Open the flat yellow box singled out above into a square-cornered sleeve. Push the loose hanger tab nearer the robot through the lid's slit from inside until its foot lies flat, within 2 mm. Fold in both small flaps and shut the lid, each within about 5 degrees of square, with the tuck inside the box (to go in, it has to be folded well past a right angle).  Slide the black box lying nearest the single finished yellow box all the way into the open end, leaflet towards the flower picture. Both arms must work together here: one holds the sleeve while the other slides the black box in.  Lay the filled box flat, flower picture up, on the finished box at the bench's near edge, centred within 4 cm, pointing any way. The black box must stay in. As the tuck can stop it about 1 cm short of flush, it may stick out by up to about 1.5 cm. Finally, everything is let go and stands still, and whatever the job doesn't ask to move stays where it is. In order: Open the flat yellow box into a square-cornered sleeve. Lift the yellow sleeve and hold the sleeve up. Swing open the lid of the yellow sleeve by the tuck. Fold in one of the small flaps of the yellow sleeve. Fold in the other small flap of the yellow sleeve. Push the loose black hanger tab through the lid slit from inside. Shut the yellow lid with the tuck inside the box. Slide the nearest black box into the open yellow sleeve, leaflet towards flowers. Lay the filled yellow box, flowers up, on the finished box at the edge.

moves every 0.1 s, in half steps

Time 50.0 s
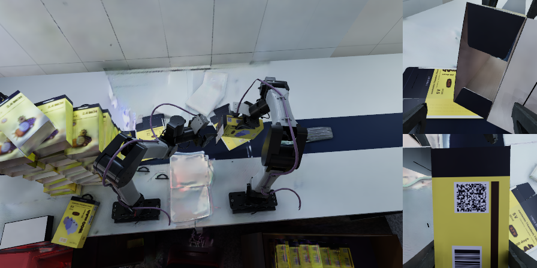C563 R538697363443582500501501600044 L513705363587530539544488411073

L469556471447464519500
L464558468448462522500
L456560464450460522500
L450560465450460524500
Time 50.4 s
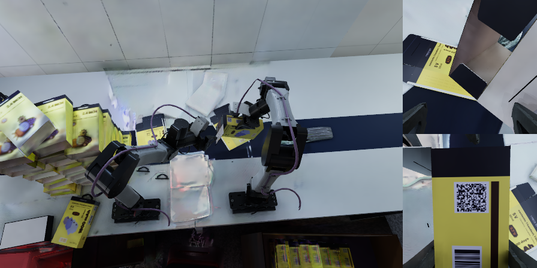C563 R538697363443582500501501600044 L510709358578545544558474423073

L443560461452458525500
L437560458453456527500
L430558453459454530500
L423558449461454531500
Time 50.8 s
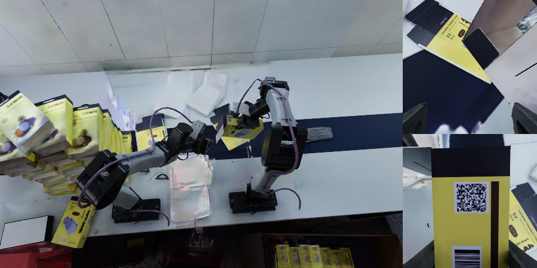C563 R538697363443582500501501600044 L505712352564560547574467441073

L412558445462452533500
L403556445464450533500
L396554441470450537500
L390552440474450537500
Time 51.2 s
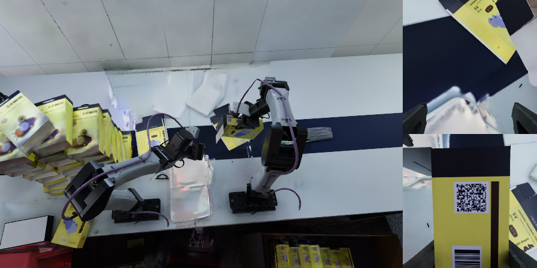C563 R538697363443582500501501600044 L495714344547573550587469463073

L407546454479460532500
L403544455483462533500
L397540454487460534500
L403534455489464530500
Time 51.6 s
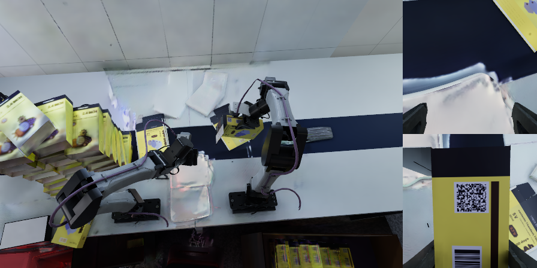C563 R538697363443582500501501600044 L485716338530580551595477480073

L397532454493464531500
L389532454495464534500
L388532452497464536500
L384536451499466535500
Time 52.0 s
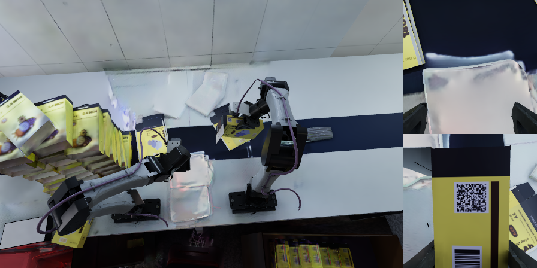C563 R538697363443582500501501600044 L475717332515583554599486494073

L384542451501468533500
L382548451504472531500
L403538463502478527500
L422540471501484523500
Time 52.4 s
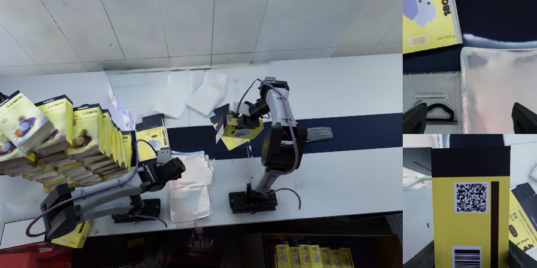C563 R538697363443582500501501600044 L463722325503583556600494504073

L437544477502488519500
L442548475501492516500
L449544479501494515500
L458534485501494513500
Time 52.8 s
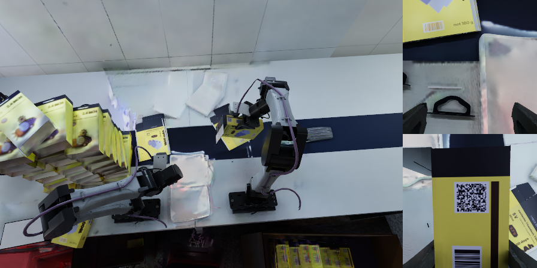C563 R538697363443582500501501600044 L458727321499583556600497506073

L464530488502496511500
L467526491502496511500
L467524491502496511500
L469524491502496511500
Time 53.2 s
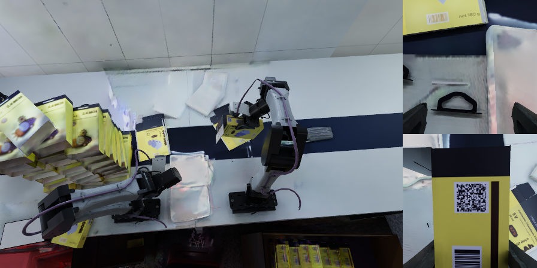C563 R538697363443582500501501600044 L457729320499583556600497507073

L467526491502496511500
L469522493502496511500
L472516496502498511500
L476512499502498511500
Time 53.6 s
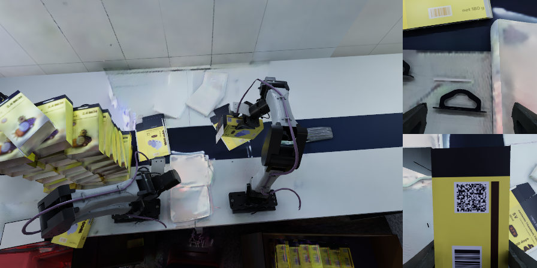C563 R538697363443582500501501600044 L456731319499583556600497508073

L476512499502498511500
L474512497502498511500
L474512497501498513500
L476510497502498511500
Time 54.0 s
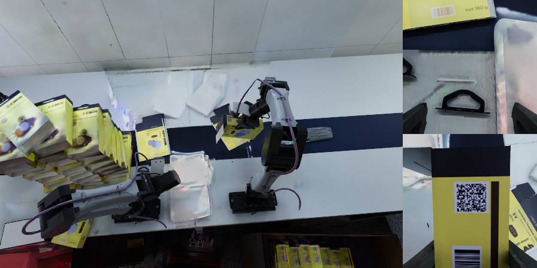C563 R538697363443582500501501600044 L454732319497582556600498508073

L482506498500498508500
L488504498
L492502498
L496502499
